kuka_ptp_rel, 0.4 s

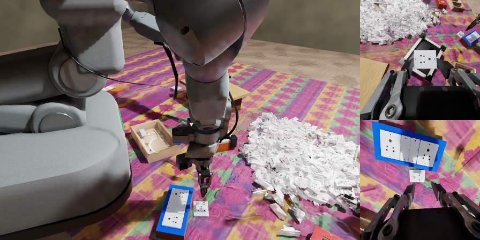R joints -13 27 -79 103 -52 9 -42, 241 -298 74, 2 2 -100, 26 97 3, 44. L joints 35 -37 28 -87 -36 23 37, 431 117 178, 18 -66 -73, -88 -44 17, 57. Camera -5 -793 663, 28 81 -51, 95 -32 0

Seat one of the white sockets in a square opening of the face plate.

R: PTP_REL {A1 -1.43, A2 0.77, A3 0.43, A4 -2.47, A5 2.64, A6 -1.52, A7 0.38}
R: GRIP(44.9)
L: PTP_REL {A1 -4.32, A2 -5.57, A3 3.92, A4 3.27, A5 4.87, A6 -1.44, A7 5.43}
L: GRIP(15.9)
